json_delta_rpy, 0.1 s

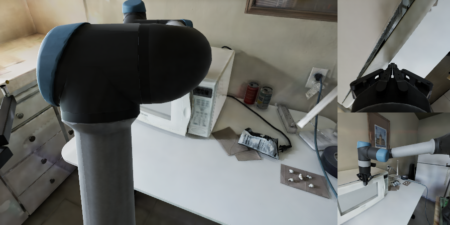R 607 377 295, 17 0 -99, -86 -49 -15, 1. Camera -129 -6 728, 75 28 -60, 35 -94 1

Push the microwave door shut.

{"arm": {"position": {"x": 1.0, "y": -1.1, "z": 0.0}, "grip": 0.00}}
